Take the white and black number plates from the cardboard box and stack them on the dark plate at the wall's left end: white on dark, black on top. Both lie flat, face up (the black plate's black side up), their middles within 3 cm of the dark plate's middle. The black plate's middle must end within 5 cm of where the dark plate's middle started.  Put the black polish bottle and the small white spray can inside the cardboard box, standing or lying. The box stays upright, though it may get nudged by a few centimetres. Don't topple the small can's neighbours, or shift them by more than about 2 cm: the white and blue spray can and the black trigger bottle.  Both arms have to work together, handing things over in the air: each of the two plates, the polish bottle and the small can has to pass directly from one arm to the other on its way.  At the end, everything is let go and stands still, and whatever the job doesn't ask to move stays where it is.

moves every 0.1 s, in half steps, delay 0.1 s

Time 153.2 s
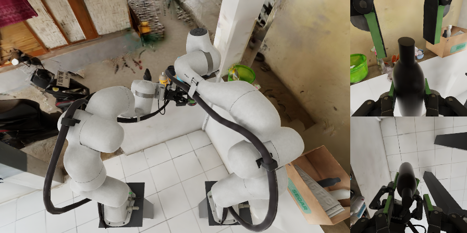C561 R522704406501600498530498405055e565634297 L525722406598521492492499400045e428642318

R503516507504494503500
R503510507504496503500
R503504509504496503500
R503500509504496503500
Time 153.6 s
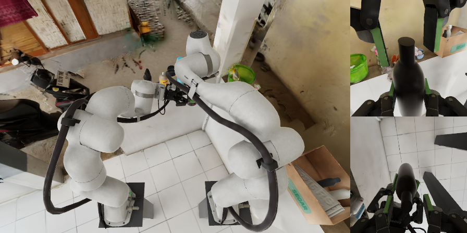C561 R522706406501600498530497405055e565634296 L525722406598521492492499400045e428642318

R503500509504496503500
R503500509504496503500
R503500509504496503500
R503500509504496503500
R501498508506496503500
R501498506504496503500
hold
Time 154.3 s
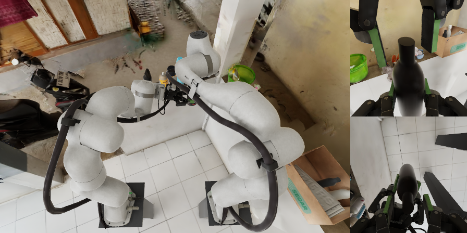C561 R522706407501600499530499405055e566634296 L525722406598521492492499400045e428642318

hold
hold
hold
R500500502502498502460
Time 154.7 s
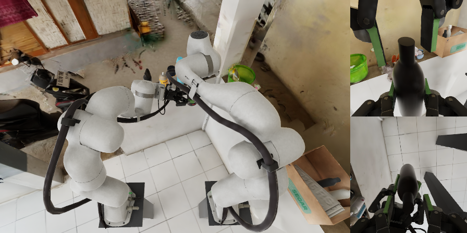C561 R523706407501600499531499405055e566634296 L525722406598521492492499400045e428642318

R500500500500498502460
R500500500500498502460
R498500500500500502460
R498500500500500502469
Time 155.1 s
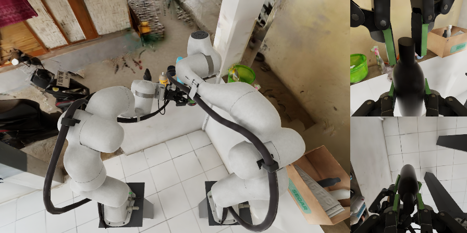C561 R523706407500600500532500405025e566634296 L525722407598521493493499400045e428642318

R498500502500500502476 L503498494
R498500502500500502476 L503498494
R498500502500500502476 L501498494
L501498496
L501498496
L501498496
L501498496
L501498496
L501498496
L501498496
L501498496
L501498496
L501498496
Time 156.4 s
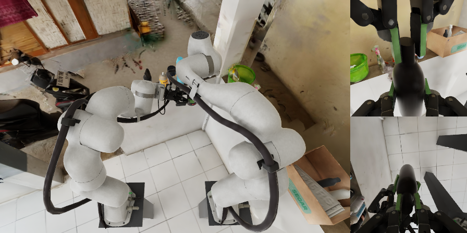C561 R523706407500600500532500405024e566634296 L525722407598521493493499400045e428642318

L501498496
L501498496
L501498496
L501498496
L501498496
L501498496
L501498496
L501498496500502500527
R498500502 L501498496500502500527
R498498502 L482494497500502500527
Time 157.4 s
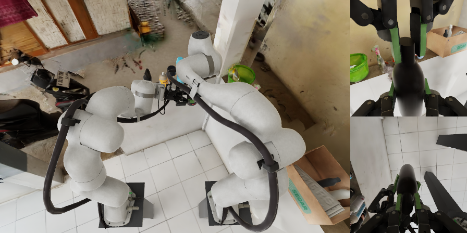C561 R523706407499600500532500405024e566634296 L525722406598520492492499400053e428642318

R498498498 L459494504502498502518
R501498496 L423492516500490512509
R503496494 L391490525499480522500
R528494492498508498490 L398490531495468534500
